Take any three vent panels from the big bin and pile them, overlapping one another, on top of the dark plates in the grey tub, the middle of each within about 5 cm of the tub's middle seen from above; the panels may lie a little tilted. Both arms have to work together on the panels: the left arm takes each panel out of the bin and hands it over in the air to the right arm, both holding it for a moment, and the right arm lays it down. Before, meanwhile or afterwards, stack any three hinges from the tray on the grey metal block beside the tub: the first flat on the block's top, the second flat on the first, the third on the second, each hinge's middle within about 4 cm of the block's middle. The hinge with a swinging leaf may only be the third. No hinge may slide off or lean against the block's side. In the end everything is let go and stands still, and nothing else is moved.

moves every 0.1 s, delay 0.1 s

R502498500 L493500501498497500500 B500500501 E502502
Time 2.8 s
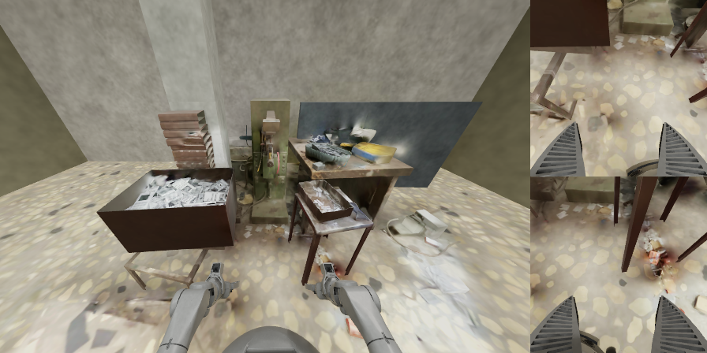C531 R571719350502588548600498499119e558611234 L455716351502586551600496502119e443611232 E500530

R504496501500498500500 L486501503497494500500
R510491502500497499500 L472502508493487500500
R514487503500496499500 L461503510489482500500
R519482505500494499500 L452500517488477499500
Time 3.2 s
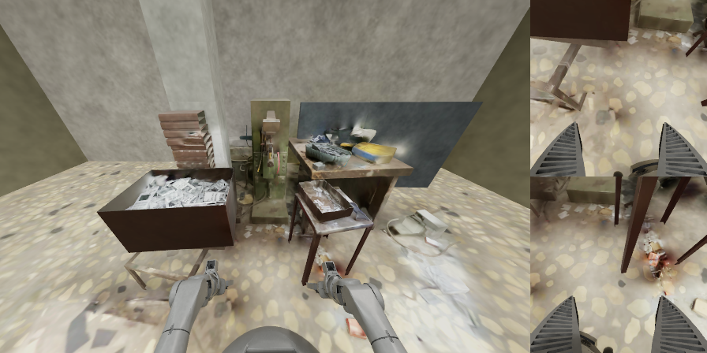C531 R573717351501587548600497502119e562611234 L444717351495590544599498516119e446611239 E500530

R525478506500492498500 L446499521487473499500
R531472508500491498484 L445493522488472498500
R534469510500491498484 L447486524489472497500
R536467511501490498477 L446476520491471498500
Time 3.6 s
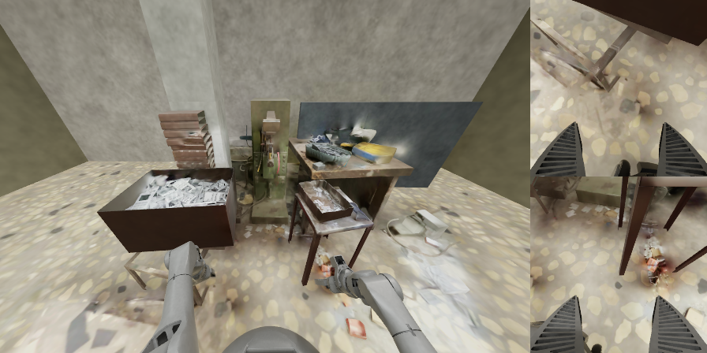C531 R579706350497588548599496514106e571609232 L414716351482596521584504555119e446606260 E500530

R535467511501490498485 L448466519494472499500
R536467510500490497478 L450457512496473500500e487473546
R535467510500491498486 L448451509498473501500e488474539
R536466511501491498478 L449448501500473501500
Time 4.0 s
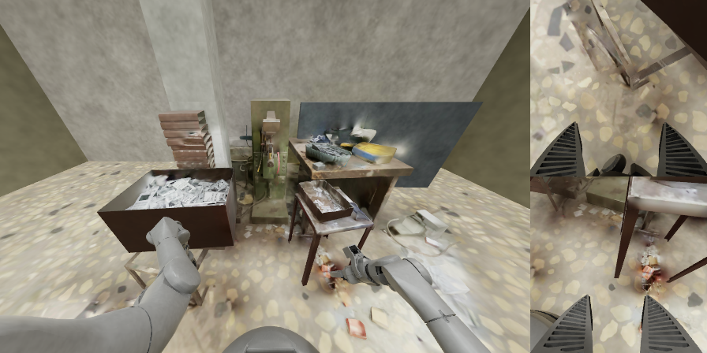C531 R592693354491588547596495528074e588605235 L392704352479598501554510583119e443596283 E500530

R535466511501490498485 L453445500501474501500
R534467511500490497482 L456442497503474502500
R535467511500491497489 L456440496505474502500
R535466512501491498495 L460441493506474502500e508467533
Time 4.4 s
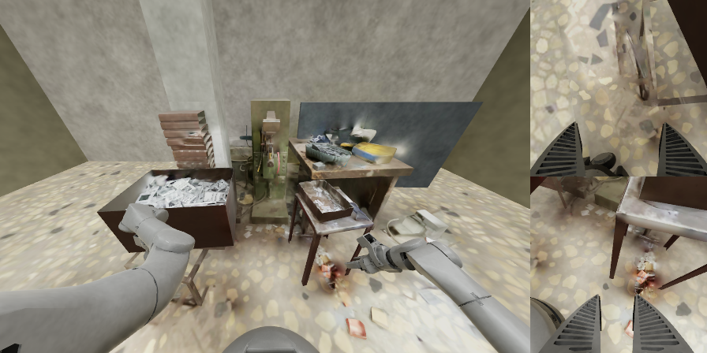C531 R605681357487588546591493540046e604598239 L373684347479598493519511597119e442587294 E500530

R535467511500491497500 L460440492507474503500e507462534
R532470510500492497500 L462438497510473503500
R529471511500493497500 L462439492510472503500
R522477508500494498500 L465447490509475502500
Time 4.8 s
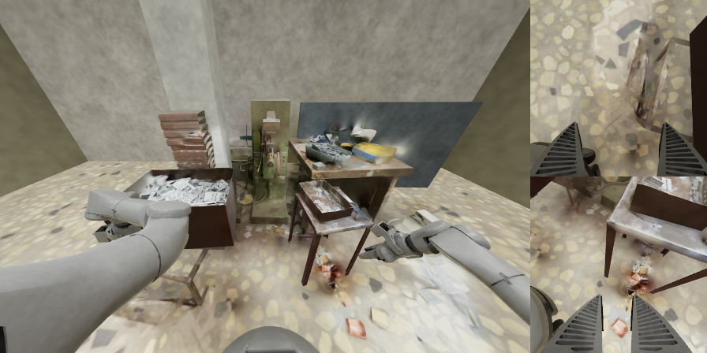C531 R617669361484589543586490551044e615589243 L357661341478597494482502598119e444574305 E500530

R518481508501495498500 L469454491509478502500
R512487505501497499500 L477467494507484502500
R508491504 L485478495505489501500e499474512
R503495503 L493490496502494500500e500482508
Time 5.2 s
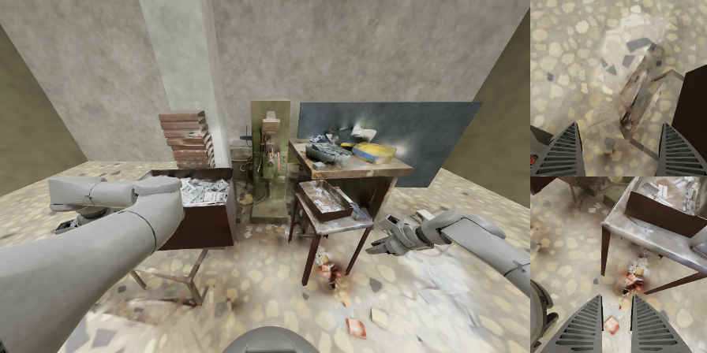C531 R624663363484589543582488555044e619584246 L347646338477597498457491590119e442563312 E500530

R501496502 L496493503502497501500
R499497502 L498498500
R499498501
R499499501
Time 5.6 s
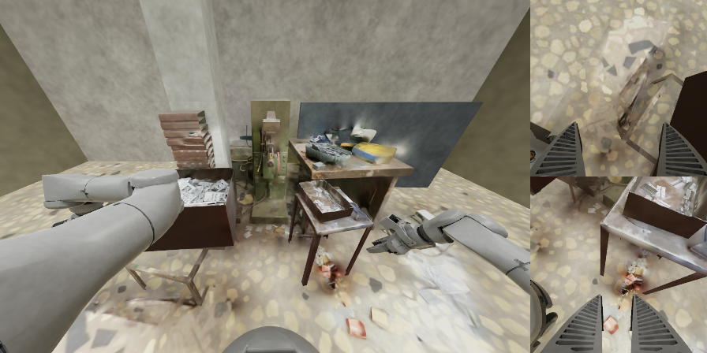C531 R624662363484589543582488555044e620583247 L346644337477597499453490588119e442559314 E500530

R499499501
R498499501
R498499501
R499499501
R499499501
R498499501
R498499501
R499499501
R499499501 B505500501
R498499501 B510501501
R498499501 B515501500
R499499501 B519501500
R499499501 B521502500
R498499501 B522502500
R498498501 B522503500
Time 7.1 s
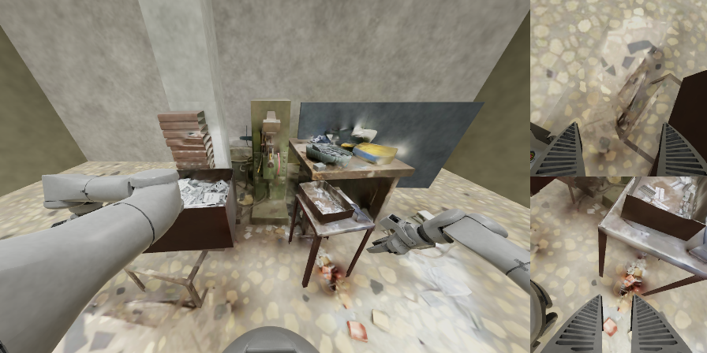C530 R627663365484589543583488555044e622585248 L348645341476597499454490588119e445560317 E500530

R498498501 B522503500
R498499501 B522504500
B522504500
B522504500
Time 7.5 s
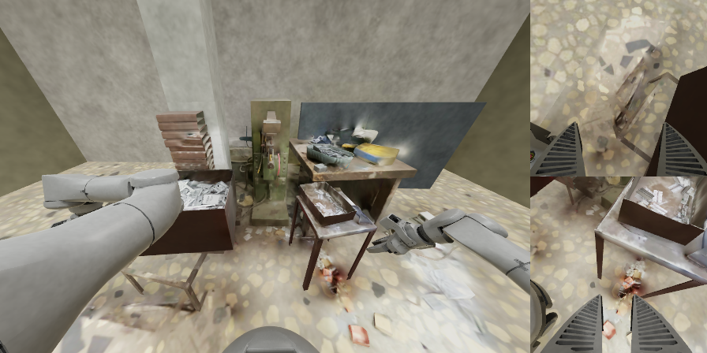C530 R624664364484589543583488555044e619586247 L345646339476597499453490588119e442561315 E500530

B522504500
B522504500
B522504500
B522504500
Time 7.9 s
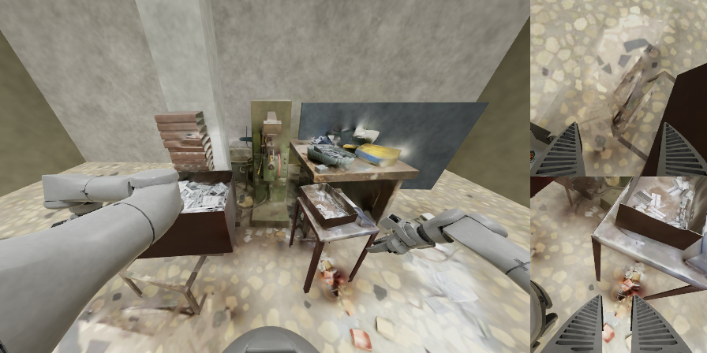C531 R623664363484589543582488555044e619586246 L344647336476597499453490588119e441562313 E500530

B522504500
B523504500
B523503500
B523503500
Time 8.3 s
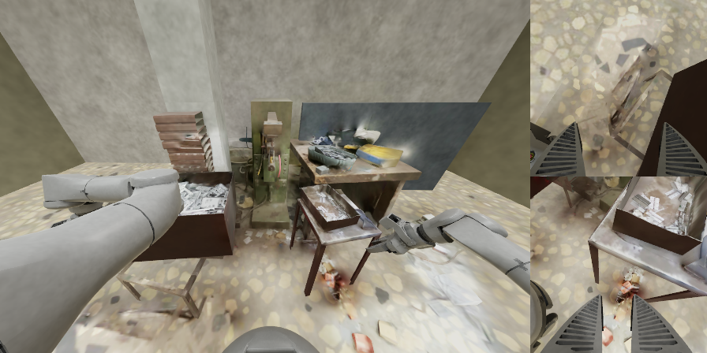C531 R623667365484589543582488556044e619588248 L344649338476597499453490588119e441564315 E500530

B522503500
B522504500
B522504500
B522504500
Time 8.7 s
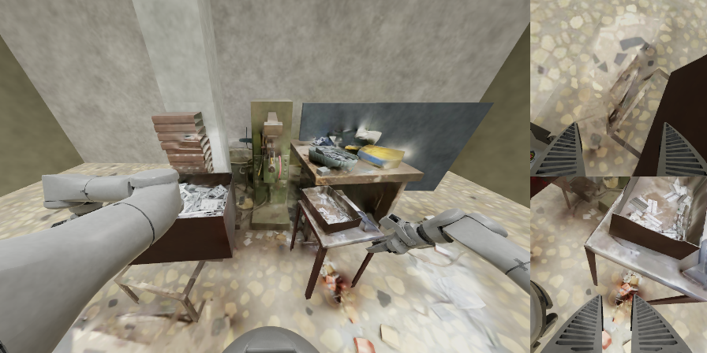C531 R623662365484589543583488555044e618583248 L344644340476597499453490588119e441559316 E500530

B522504500
B522504500
B522504500
B522504500
